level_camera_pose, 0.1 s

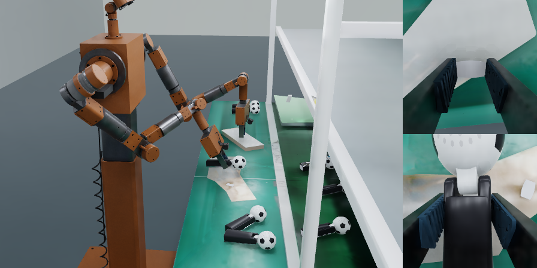R 104 819 1878, 50 86 -9, -18 0 -98, 41. L 204 815 2239, 0 100 -1, -25 -1 -97, 30. Camera 875, 0 34 94, 100 0 0
R526705720550586491482500402041 L551704810500600499475499403030

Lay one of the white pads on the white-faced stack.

R526710722550586491482500402000 L552707814501600499475499403020
